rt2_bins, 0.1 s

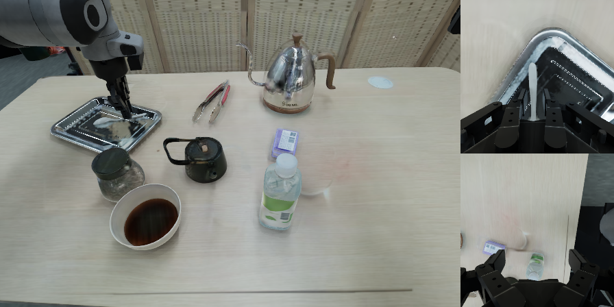R 331 -250 316, 1 -1 -100, -100 -3 -1, 85. L 630 290 36, -1 4 -100, -98 -21 0, 23. Camera 117 -11 403, 68 2 -73, 1 -100 -2

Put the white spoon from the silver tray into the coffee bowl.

0 128 128 128 128 128 128 0 128 128 126 128 128 128 186
